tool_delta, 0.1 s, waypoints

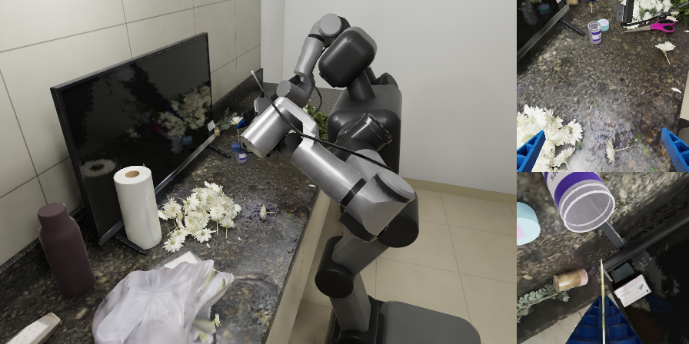R -79 584 1376, -73 60 33, -63 -41 -66, 1. L 5 460 916, -10 57 81, 99 0 12, 101. Camera 720, 0 50 87, 100 0 0

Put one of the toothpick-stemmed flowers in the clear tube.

R515503508493498488499 L500500499501500500500
